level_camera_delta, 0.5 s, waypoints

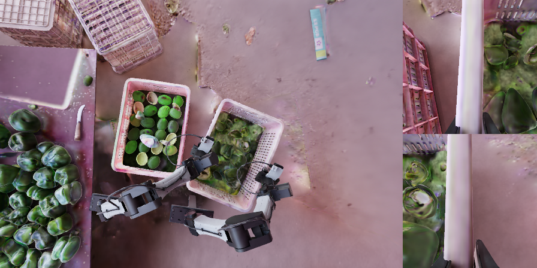R 381 1039 -102, 23 76 60, 92 3 -39, 16. L 58 1036 31, 24 74 63, 93 2 -37, 16. Camera 1360, 4 100 8, 100 -4 0

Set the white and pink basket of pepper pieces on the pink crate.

R509303508500499497484 L505304505500500498484
